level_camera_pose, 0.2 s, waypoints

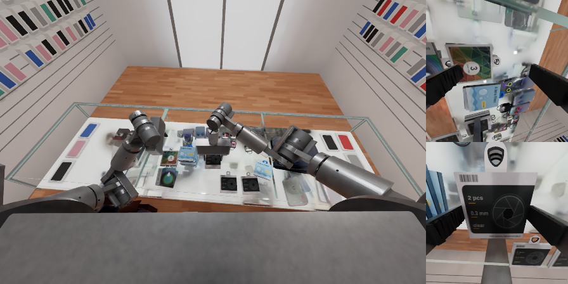R 2 733 383, -1 100 0, 100 1 0, 89. L -263 665 434, 0 97 26, 0 -26 97, 96. Base. Head 0 56. Camera 768, 0 83 56, 100 0 0
R500683346499600500600501500089 L434666359500597526500474597096 B500500500 E500500

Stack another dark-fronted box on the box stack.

R500684346499600500600501500088 L434666359500597526500474597095
